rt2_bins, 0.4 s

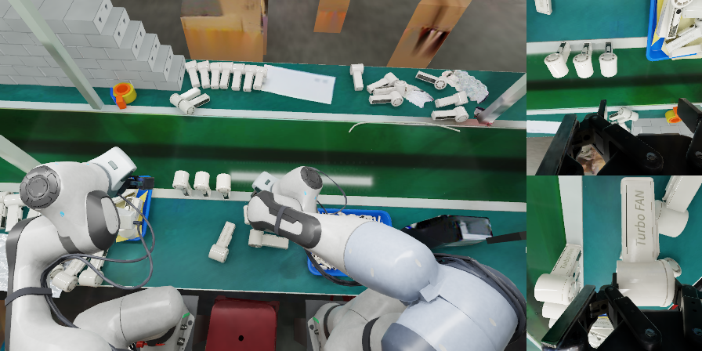R 333 12 170, 0 45 -89, -98 -18 -9, 58. L 344 342 388, 46 1 -89, 1 100 2, 85. Camera 11 -21 1114, 45 0 -89, 3 -100 2

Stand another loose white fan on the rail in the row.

0 171 133 124 165 137 120 202 128 128 128 128 128 128 8
